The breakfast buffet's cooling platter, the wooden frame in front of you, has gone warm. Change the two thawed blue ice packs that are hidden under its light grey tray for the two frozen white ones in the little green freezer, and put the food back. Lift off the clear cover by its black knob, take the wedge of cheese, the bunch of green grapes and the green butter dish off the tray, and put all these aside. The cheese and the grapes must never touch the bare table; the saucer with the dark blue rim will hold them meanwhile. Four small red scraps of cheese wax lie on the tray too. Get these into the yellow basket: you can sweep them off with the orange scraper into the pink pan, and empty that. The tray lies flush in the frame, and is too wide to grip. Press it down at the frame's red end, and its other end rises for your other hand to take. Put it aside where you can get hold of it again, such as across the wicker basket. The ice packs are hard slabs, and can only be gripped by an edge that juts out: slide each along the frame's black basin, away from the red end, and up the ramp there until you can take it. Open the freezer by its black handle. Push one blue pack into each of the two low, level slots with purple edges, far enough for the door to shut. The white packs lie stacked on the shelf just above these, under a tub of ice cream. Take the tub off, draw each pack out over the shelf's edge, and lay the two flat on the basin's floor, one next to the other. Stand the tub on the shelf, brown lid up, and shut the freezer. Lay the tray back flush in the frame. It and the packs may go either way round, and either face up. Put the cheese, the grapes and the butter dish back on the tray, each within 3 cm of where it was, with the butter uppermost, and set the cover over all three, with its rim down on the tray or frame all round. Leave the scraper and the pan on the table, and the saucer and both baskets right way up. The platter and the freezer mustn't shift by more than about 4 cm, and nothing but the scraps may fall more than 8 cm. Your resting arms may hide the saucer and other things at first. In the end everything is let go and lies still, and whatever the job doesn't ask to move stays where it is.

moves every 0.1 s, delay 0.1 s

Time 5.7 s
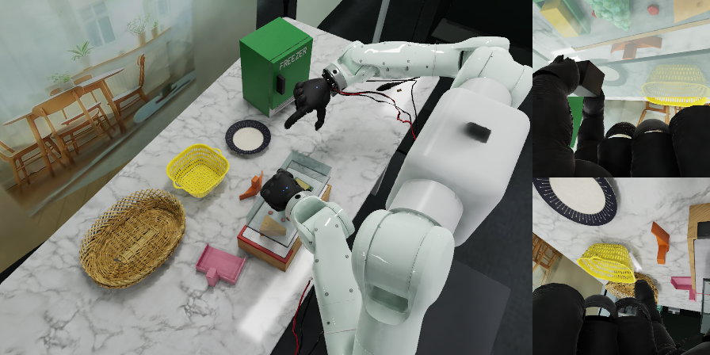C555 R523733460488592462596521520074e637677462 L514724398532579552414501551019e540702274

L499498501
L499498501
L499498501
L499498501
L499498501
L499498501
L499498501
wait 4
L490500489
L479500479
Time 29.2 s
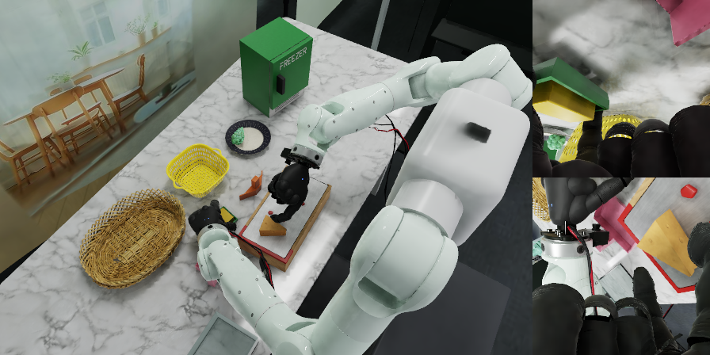C555 R504736390476597496540514591049e602691459 L466767397534588534430500571059e519706293

R499501494e491494504 L501504500
R499501498 L501502501
hold
hold
hold
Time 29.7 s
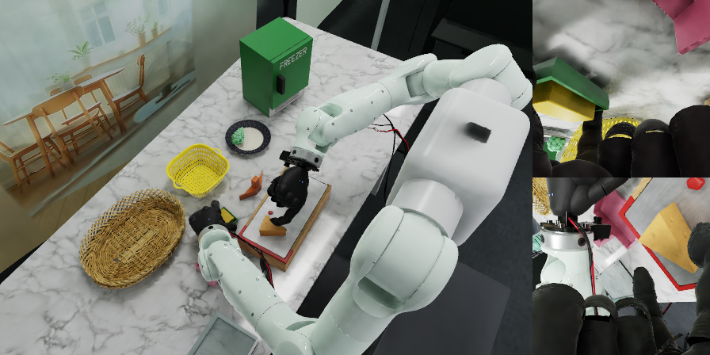C555 R504736388475597496538514592049e599690459 L466768397534588534430500571059e519706293

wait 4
R495510493499498499500 L500500500500500500523
R490520486499496499500 L499500500500500500523
R491526488500497499500 L499500499500500500512
R494527493 L500501499
R498520497 L500486498
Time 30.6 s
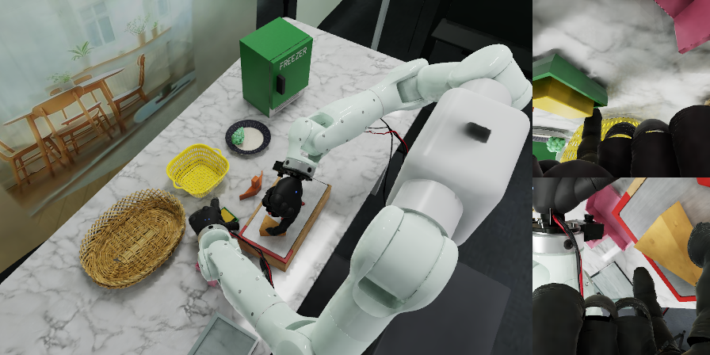C555 R500744385476597494535514593049e594692457 L466769397534588534430500571075e519706293

R501513498 L500471496
R501508499 L499466496
R501505499500499500461 L499470488498500502500
R501502499500499500461 L499472480496501504500
R501500500500500500483 L499475478496501504500
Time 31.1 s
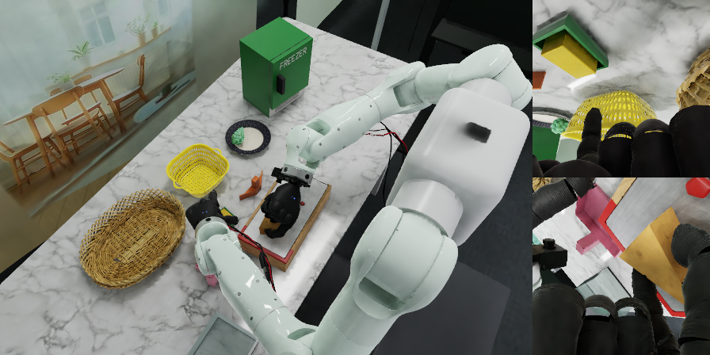C555 R500749384476597494534514593032e593693455 L466755394533589532430500571075e519703287

R500500500500500500484 L501479474497501504491
R500500500500500500484 L503482469496501505491
L503485469495501504500
L506488469496501503485
L506491467496501504485
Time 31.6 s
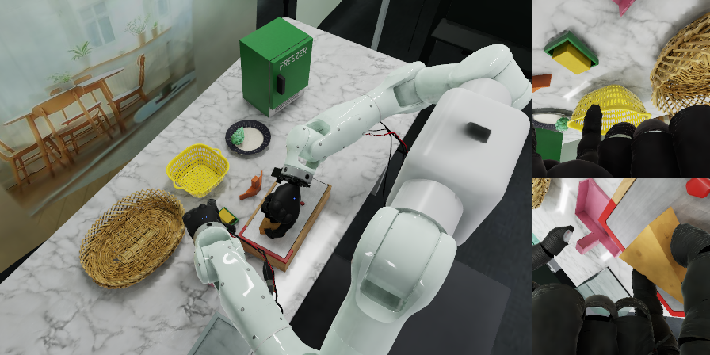C555 R500749384476597495534514593032e593693455 L466745381526593525431499573064e520696275

L507494468496501504500
L506496480497500502500
R501492500 L506497484498500501485
R501486500 L505497483498501501485
R499483500 L504498483498501502495e500483485
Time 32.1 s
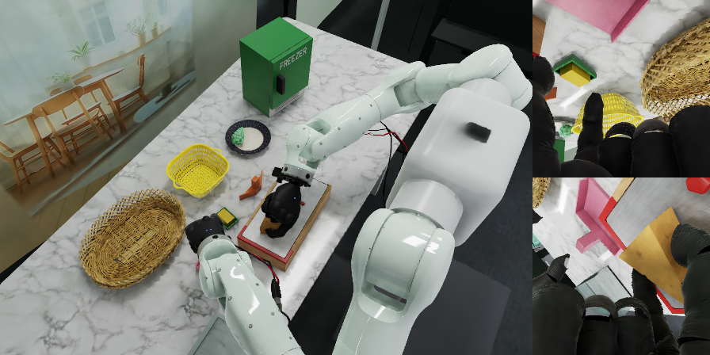C555 R501747384477597494534514593032e593693455 L468742369521595521432499573041e522688265

R498486501 L504498487
R499489501 L504499489498500501500
R499491502 L503499491
R499491502 L503499492
R499491502 L503499492499501500500
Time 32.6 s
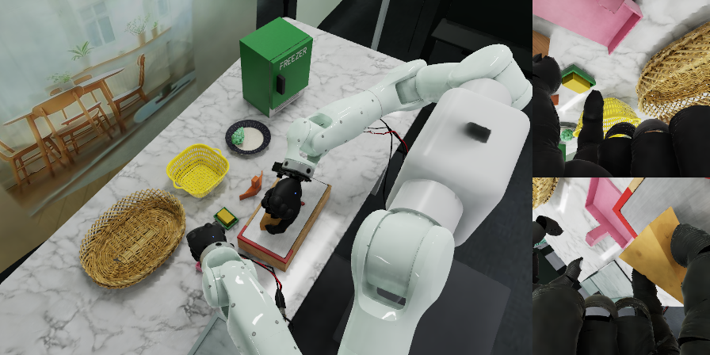C555 R501742384476597494534514593032e594692456 L469740364519596519432499573038e523682260

R500491501e497493506 L503498492498501501500
R500493501e497493506 L503499494
R500497501 L502500496
L501500498
hold
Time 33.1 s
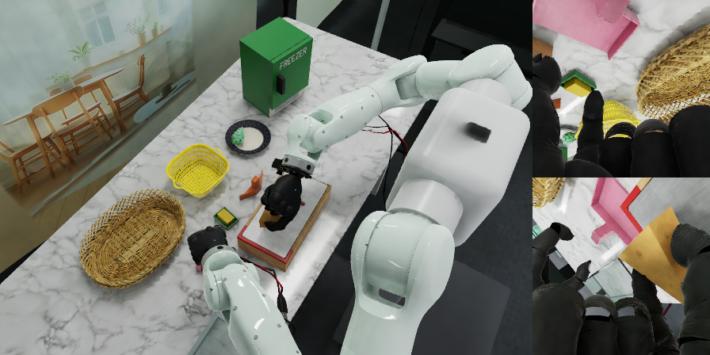C555 R500739384476597494534514593032e594690458 L470740361518597517432500574038e524680258

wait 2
R501499515500506500490
R501499531500512500490
R501500535500513500490
R501499534500513500490
R502499535500514500490
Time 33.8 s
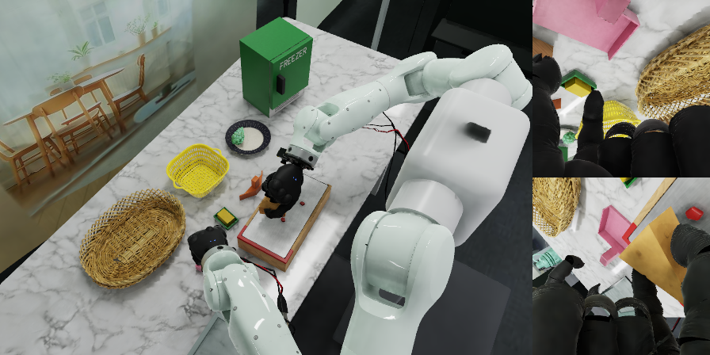C555 R501738395476597498548514587032e600688461 L470740361518597517432500574038e524680258

R502499534500513500490
R502499534500513500490 L507501501499500501495
R501499535500514500490 L514501502498500502495
R501500534500513500490 L517502502
R502499534500513500490 L518502502498501502496
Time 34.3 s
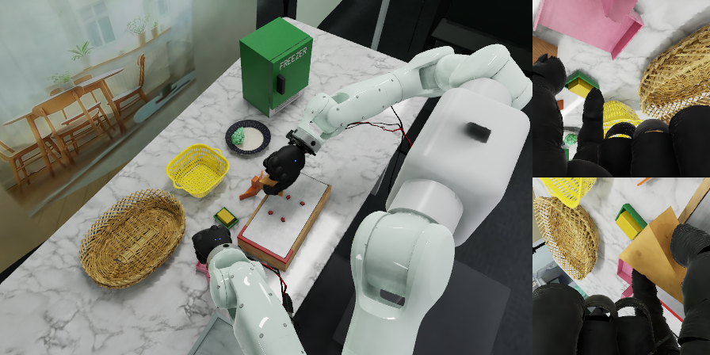C555 R501738413476597504568514572032e610686463 L473740362516597515432500574033e524679257

R502499536500514500490 L517503502498501502495
R502499534500513500490 L518502503498501502500
R501500534500513500490 L517502502498500502495
R500500535500514501490 L519502503498500502495
R501500534500513500490 L518503503498501501500
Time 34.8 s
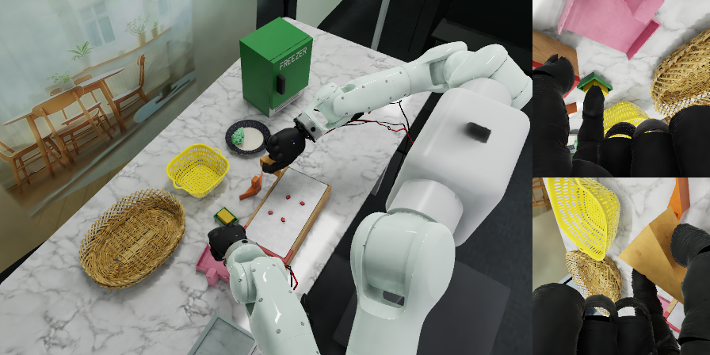C555 R501738430477597509583514554032e617683464 L481740363512599512433499574024e527679256

R500502534500514499490 L518503504498501501495
R498502537501515500490 L518503505497500503495
R498503530500512500490 L517503506
R497505530500512500490 L515502508499501501495
R494506534500514500490 L512503509498501503495
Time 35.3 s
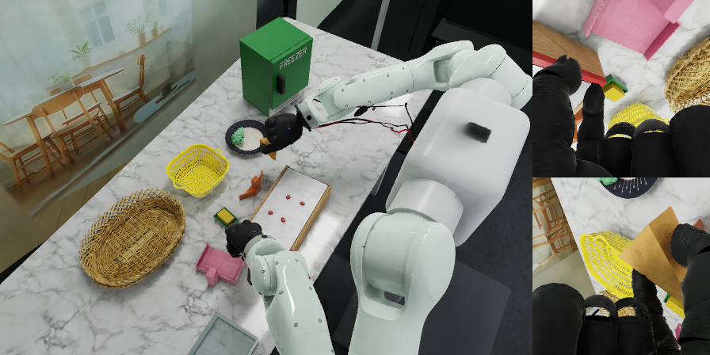C555 R501738446481597515593514533032e619683464 L489742364508599507433500575016e529681257

R492506534500514500490 L513503510498501503500
R490508533500513500490 L513503512498500502500
R488510533500513500490 L512503513498500502500
R487509531500513501490 L511503514499501502500
R486512530500515501490 L510504515499501502489
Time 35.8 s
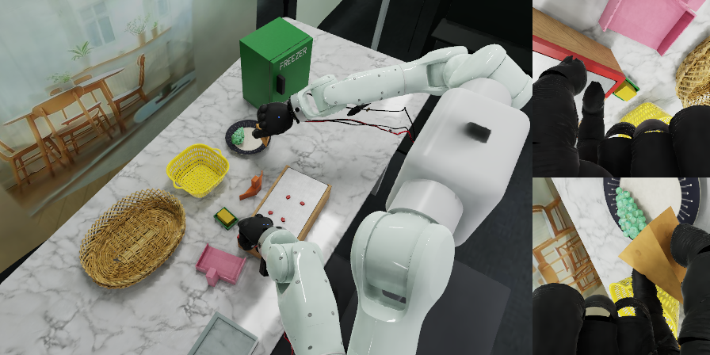C555 R496743463485597519599513510032e616686463 L495744369503600502434500575012e530687260

R486515530500516500490 L510505516498500502489
R489512522500513500490 L508504513499500502500
R493516514500506500490 L504502508
R496521508 L501501502
R498522506
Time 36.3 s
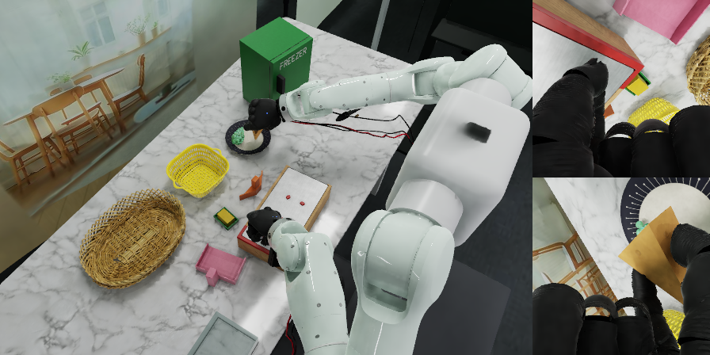C555 R491750474488597522599514491032e609691459 L499746374501600500435500576000e532693265

R498518504
R499511502
R500509501
R499509499
R500510499
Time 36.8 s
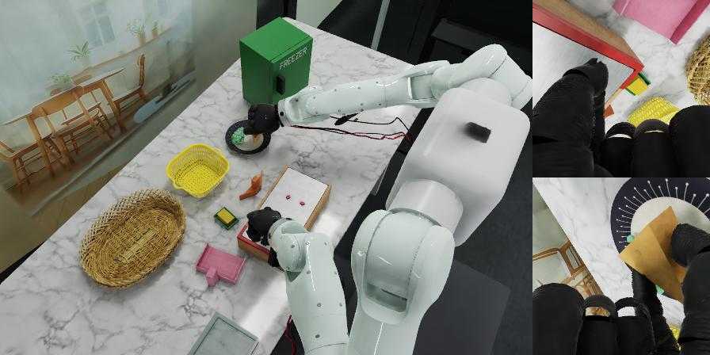C555 R491757476489597522599514491032e607692458 L499746374500600500435500576000e532693265

R500509499
R501509499
R500509498
R500509499
R500506499
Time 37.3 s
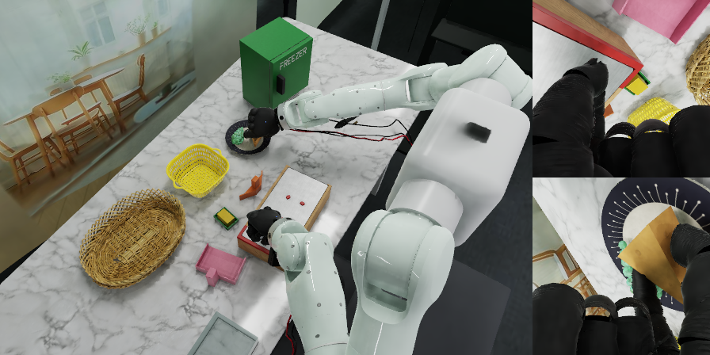C555 R491761476489597522599514491032e606693457 L499746374500600500435500576000e532693265

R501503499
R500501499
R500501499
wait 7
R500500500500500500519
R500500500500500500519
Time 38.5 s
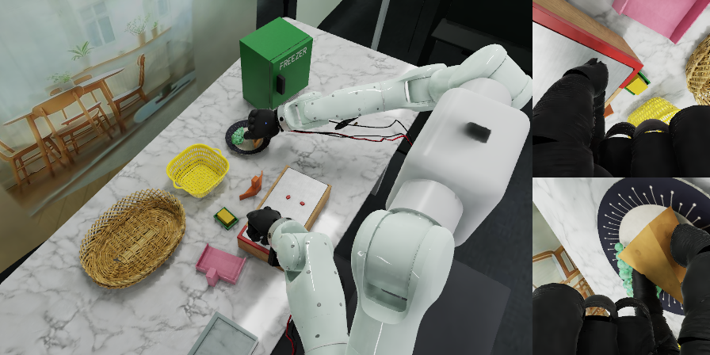C555 R491762476489597522599514491032e605694456 L499746374500600500435500576000e532693265

R500500500500500500511
hold
hold
hold
hold
R502485498
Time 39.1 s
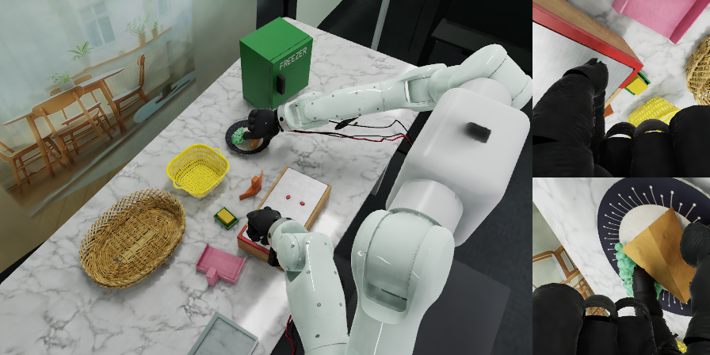C555 R491762476489597522599514491043e606694457 L498746374500600500435500576000e532693265

R503471497499501501500
R503463498
R504474498492503503500
R504484497485506504500
R507490498483508504500
